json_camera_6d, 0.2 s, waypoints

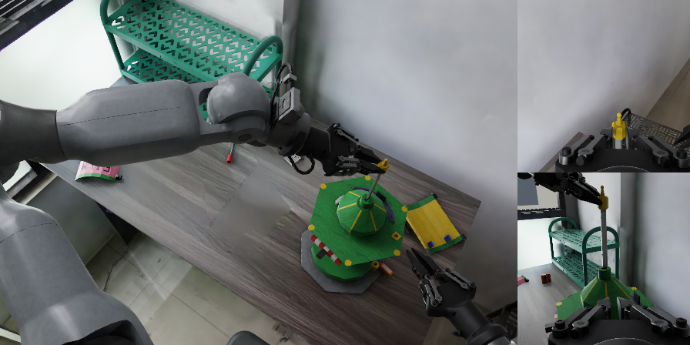R 286 150 779, -39 -62 68, 92 -34 21, 12. L 215 -11 744, 88 27 38, -5 86 -50, 18. Camera 1073, 0 -52 -86
{"right": {"position": [0.286, 0.150, 0.779], "rotation": [-0.101, -0.703, -0.704, 0.917, -0.340, 0.208], "gripper": 0.012}, "left": {"position": [0.215, -0.011, 0.744], "rotation": [0.470, -0.425, -0.774, -0.048, 0.863, -0.503], "gripper": 0.018}}

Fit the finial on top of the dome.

{"right": {"position": [0.285, 0.151, 0.779], "rotation": [-0.100, -0.701, -0.706, 0.918, -0.338, 0.206], "gripper": 0.012}, "left": {"position": [0.215, -0.005, 0.753], "rotation": [0.465, -0.435, -0.771, -0.049, 0.857, -0.513], "gripper": 0.000}}
